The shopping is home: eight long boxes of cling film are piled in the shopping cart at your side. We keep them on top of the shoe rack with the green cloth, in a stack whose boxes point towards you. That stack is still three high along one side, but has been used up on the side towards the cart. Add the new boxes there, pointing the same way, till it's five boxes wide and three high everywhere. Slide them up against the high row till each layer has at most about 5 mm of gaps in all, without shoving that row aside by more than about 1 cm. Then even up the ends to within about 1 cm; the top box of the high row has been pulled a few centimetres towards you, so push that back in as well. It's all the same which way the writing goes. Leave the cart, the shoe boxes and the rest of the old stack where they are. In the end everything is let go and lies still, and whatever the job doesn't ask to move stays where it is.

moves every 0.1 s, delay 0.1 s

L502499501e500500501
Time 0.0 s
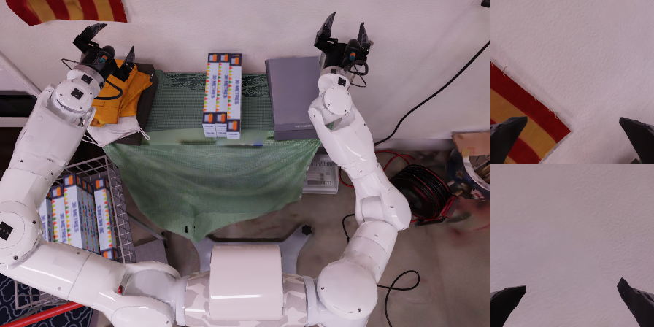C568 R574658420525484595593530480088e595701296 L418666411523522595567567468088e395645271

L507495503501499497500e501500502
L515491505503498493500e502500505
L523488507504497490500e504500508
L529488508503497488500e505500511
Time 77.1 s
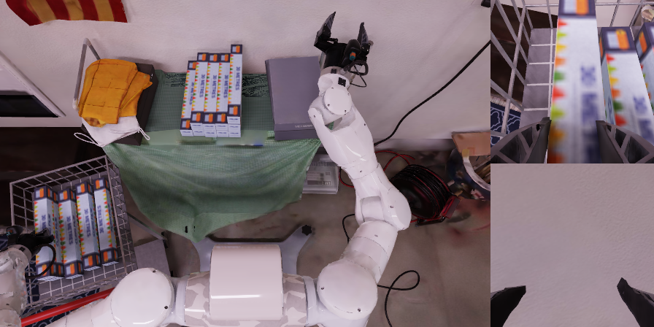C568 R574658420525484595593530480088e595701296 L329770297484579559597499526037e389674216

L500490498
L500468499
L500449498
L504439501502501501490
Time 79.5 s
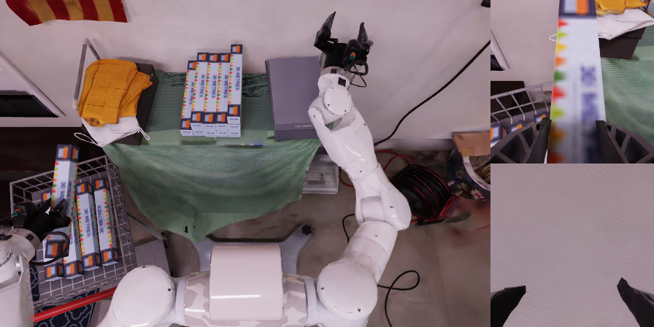C568 R574658420525484595593530480088e595701296 L372716309501563578600500498036e409663191

L526495521
L531495523
L531494523
L531494523
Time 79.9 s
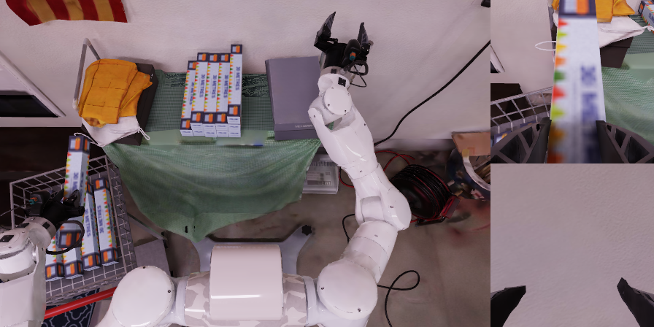C568 R574658420525484595593530480088e595701296 L382714317501563577600500499036e406664193

L531494523
L531495523
L532494524
L532494523
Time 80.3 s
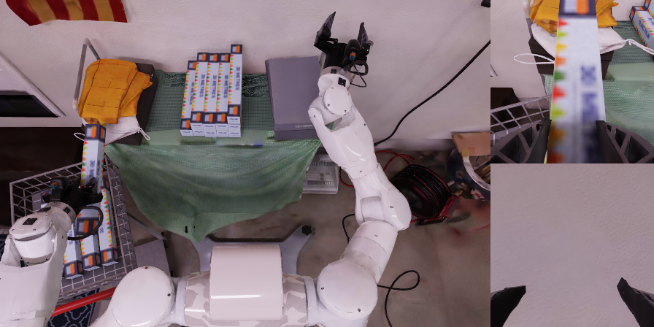C568 R574658420525484595593530480088e595701296 L395712326500563577600500499037e401667199

L532494523
L532495523
L532495523
L532495524
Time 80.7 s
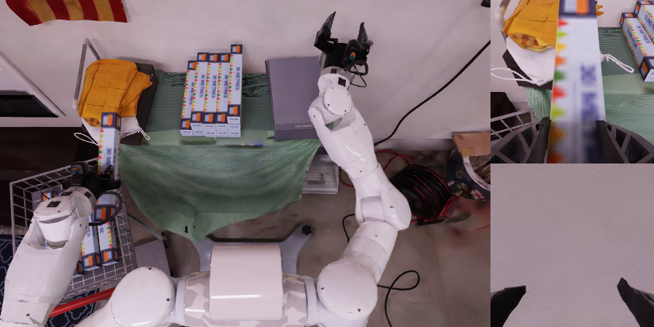C568 R574658420525484595593530480088e595701296 L406710335500563577600500499037e394668208

L532495526499502500490
L532496526
L530497527
L528498528498501500490
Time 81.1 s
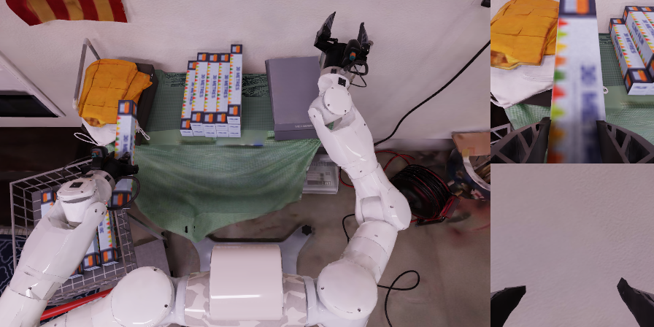C568 R574658420525484595593530480088e595701296 L417708345501564577600500499037e387670224

L527499529
L527499531498502500490
L525500531497502500490
L524499531497501500490
